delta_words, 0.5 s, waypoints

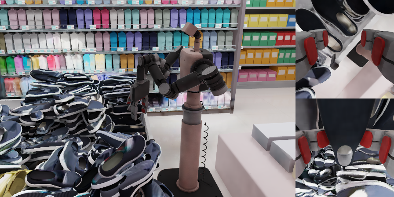R -145 745 1814, -40 91 -11, 17 -5 -98, 41. L -59 734 1672, -4 97 24, 69 -14 71, 85. Camera 1015, 0 34 94, 100 0 0

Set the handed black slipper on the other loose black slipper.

R left 4 down 2 near 1 tipnear 1 cw 4 close 39 L left 3 down 3 near 1 tipaway 1 ccw 9 tipright 2 open 2
